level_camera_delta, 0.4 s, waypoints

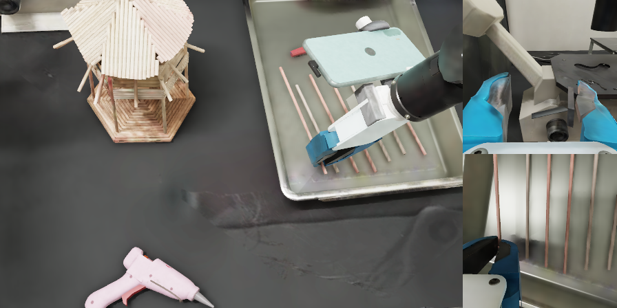R 204 659 306, -22 97 13, 92 16 35, 4. L -305 499 479, -12 10 99, 99 -1 12, 51. Camera 697, 10 90 42, 99 -11 0

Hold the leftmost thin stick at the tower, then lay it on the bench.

R488462479516481494496 L512495487493498467477
